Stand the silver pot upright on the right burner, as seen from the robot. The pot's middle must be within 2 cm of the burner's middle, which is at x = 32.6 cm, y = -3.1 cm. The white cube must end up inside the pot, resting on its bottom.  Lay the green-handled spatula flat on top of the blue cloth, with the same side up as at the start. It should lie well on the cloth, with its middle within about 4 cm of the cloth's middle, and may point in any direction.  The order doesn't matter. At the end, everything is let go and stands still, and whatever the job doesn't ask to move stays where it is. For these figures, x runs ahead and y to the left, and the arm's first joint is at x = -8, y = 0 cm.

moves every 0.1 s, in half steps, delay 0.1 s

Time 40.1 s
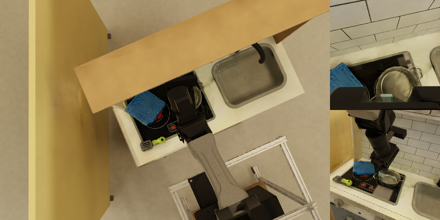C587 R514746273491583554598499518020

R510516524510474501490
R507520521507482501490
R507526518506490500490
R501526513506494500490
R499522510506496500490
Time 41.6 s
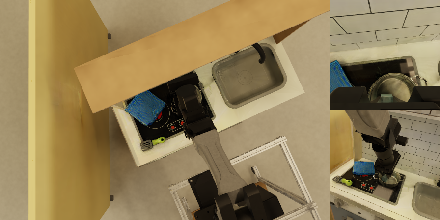C587 R515753276482581556595500530020

R506510500
R506510497
R504510496
R504510493
R504510493
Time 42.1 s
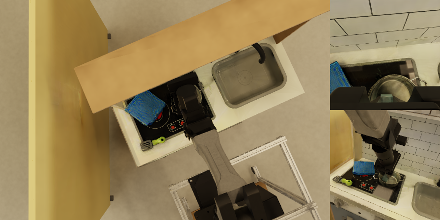C587 R515753277482580557595500531020

R504510493
R504510493
R504510493496500499515
R504508493496500499515
R504508493496500499514
R500496500
R497490500
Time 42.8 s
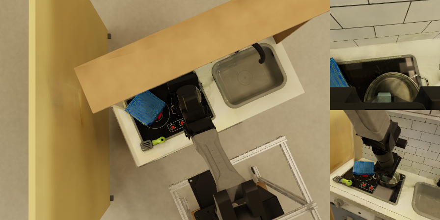C587 R516756276483581556595499531034

R496488501
R497488503
R507454499501494501500
R517420497501486501500
R518394493503482503500
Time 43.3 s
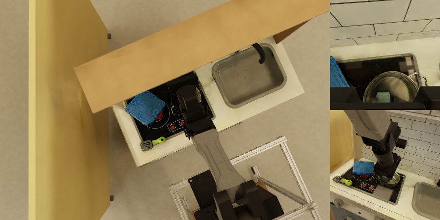C587 R517755274483583553595499532034

R508374500510480507500
R487396496514466508500
R473428484511456508500
R467460473508448508500
R465474470508444508500
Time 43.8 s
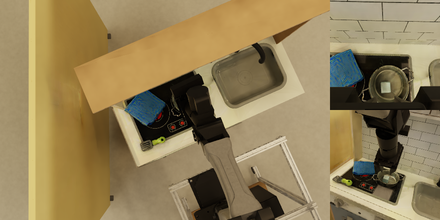C587 R519742271475583550590501544034

R463474469511442508500
R462472470513442510500
R459468473514442511505
R459470473514440511505
R460470472514440511505
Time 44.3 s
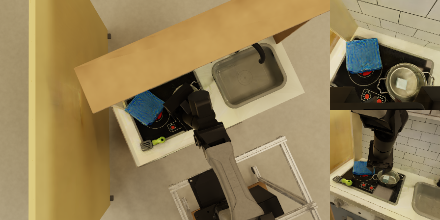C587 R514742263457583537571505570035

R460472469514440511500
R459472467514440511500
R456470467513440513500
R456470467513440513500
R456470470514440514500
